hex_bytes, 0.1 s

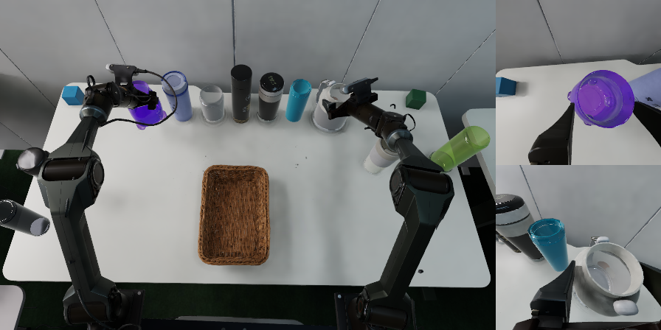R 313 788 608, -35 51 79, 91 -2 41, 98. L -328 802 601, 6 82 57, 99 0 -11, 97. Camera 923, 2 91 42, 100 -2 0

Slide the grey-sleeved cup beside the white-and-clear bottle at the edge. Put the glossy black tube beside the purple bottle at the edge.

8047F47AB8008008000037F57F476680A81E7E200C
